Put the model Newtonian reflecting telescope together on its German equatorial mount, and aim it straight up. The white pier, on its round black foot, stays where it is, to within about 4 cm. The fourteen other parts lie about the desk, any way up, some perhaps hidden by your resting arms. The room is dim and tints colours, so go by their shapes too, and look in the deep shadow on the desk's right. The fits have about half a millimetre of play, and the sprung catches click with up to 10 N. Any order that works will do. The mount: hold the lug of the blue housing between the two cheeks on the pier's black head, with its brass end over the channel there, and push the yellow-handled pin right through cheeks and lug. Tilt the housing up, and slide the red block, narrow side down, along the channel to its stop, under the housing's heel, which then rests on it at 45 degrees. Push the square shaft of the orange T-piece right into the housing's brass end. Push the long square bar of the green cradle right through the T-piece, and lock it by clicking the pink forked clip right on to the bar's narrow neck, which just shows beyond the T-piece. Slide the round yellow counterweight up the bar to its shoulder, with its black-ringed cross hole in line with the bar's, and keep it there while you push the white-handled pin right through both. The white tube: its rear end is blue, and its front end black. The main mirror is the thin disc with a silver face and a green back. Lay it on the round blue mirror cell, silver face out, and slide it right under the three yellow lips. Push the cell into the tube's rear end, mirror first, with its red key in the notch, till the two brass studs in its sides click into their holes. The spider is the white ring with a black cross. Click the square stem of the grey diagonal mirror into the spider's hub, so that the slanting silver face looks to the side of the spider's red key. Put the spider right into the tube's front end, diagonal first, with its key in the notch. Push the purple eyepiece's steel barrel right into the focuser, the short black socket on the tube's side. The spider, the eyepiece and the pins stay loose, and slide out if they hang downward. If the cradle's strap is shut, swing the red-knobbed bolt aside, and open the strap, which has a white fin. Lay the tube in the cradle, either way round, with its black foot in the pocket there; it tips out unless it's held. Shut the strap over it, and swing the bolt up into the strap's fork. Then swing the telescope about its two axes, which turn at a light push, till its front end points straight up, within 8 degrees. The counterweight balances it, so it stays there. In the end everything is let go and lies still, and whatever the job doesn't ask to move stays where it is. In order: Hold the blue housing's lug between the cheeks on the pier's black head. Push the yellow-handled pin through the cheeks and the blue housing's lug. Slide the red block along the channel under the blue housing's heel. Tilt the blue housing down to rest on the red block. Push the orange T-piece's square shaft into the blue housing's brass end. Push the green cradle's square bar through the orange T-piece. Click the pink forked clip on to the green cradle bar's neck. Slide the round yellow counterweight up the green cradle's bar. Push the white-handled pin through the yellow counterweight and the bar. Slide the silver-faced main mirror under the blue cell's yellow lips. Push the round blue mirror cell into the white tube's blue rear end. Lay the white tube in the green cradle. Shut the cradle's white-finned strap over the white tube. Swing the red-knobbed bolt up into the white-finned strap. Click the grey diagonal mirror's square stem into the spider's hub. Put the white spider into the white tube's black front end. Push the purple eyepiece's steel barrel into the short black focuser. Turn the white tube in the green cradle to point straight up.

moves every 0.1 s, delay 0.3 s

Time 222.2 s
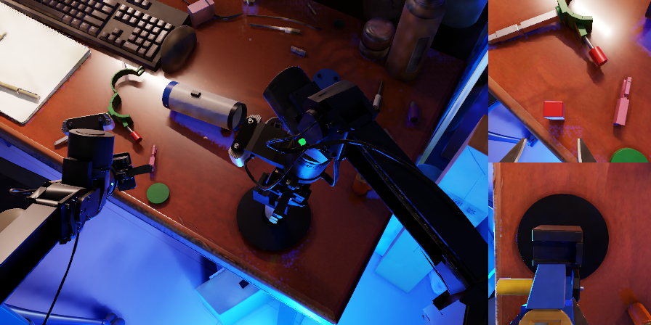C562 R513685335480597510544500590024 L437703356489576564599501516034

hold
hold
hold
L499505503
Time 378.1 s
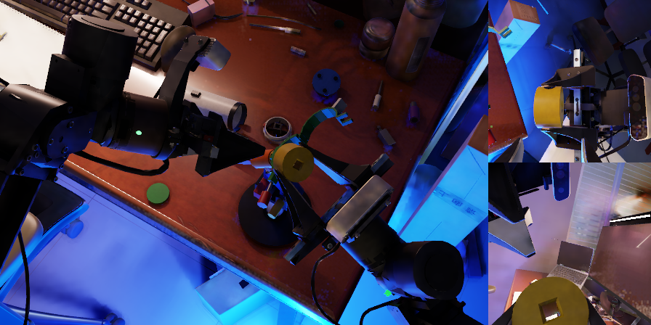C562 R511635322432460562572479566042 L502627319587549507541437435040

R504489498503500503490
R504489498504500503490
R503489498504500503490
R503489498504500503490
R503489498503501503490
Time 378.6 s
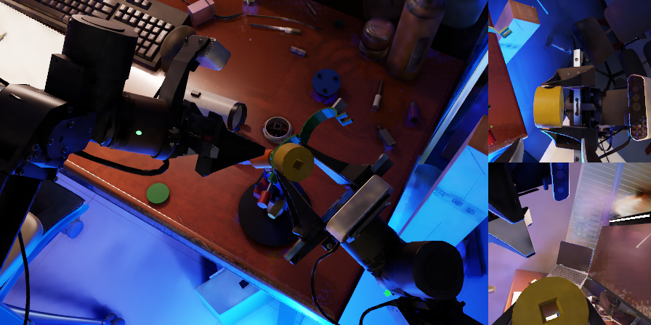C562 R511635322432460562572479566042 L502627319587549507541437435040

R503489498503501503490
R503489498503501503490
R503489498503500503490
R503489498503500503490
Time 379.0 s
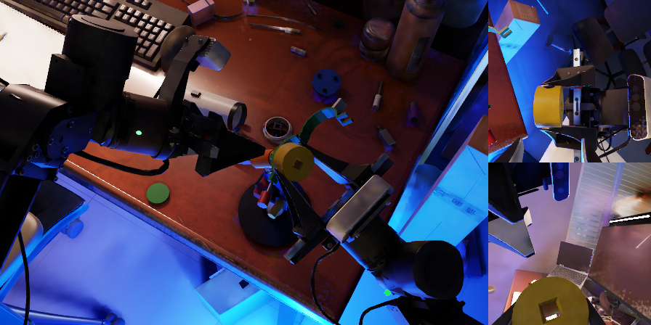C562 R511635322432460562572479566042 L502627319587549507541437435040

R503489498503500503490 L500504501500500498500
R503489498503500503490 L501508501499500497500
R503489498503500503490 L502508500498500496500
R503489498503500503490 L501505500498500495500
R503489498503500503490 L500501499499501496500
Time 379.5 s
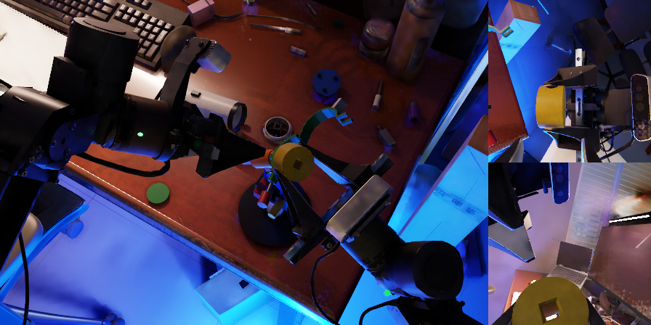C562 R511635322432460562573479565042 L502630320587549507541436435040

R503491498503500502490 L503499499
R502494498 L506499498
R501497499 L506500498
R500498499 L507502498
